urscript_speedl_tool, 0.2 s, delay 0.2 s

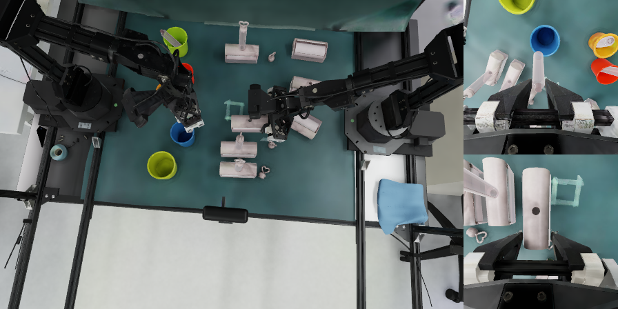R 104 815 266, -39 92 2, 3 -1 100, 45. L -108 700 251, 3 100 -8, -45 8 89, 19. Camera 901, 1 98 20, 100 -1 0

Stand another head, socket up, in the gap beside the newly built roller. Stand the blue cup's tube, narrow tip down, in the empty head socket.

speedl(in_tool([0.000, -0.004, -0.003, 0.00, 0.01, 0.01]), a=5) # right
rq_move(255) # right
speedl(in_tool([0.011, 0.029, -0.014, 0.23, -0.18, -0.59]), a=5) # left
rq_move(255) # left
